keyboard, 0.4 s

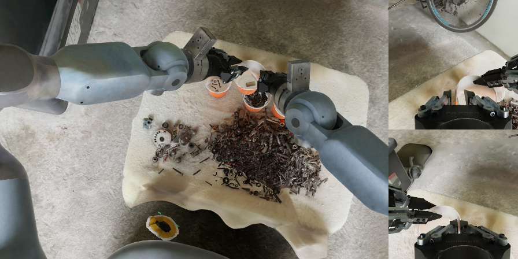R 170 1122 462, -19 76 62, 98 13 14, 4. L 121 1121 479, 62 72 31, 58 -15 -80, 25. Camera 1302, 0 96 27, 100 0 0

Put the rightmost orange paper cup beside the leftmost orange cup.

R> x4 L> x17
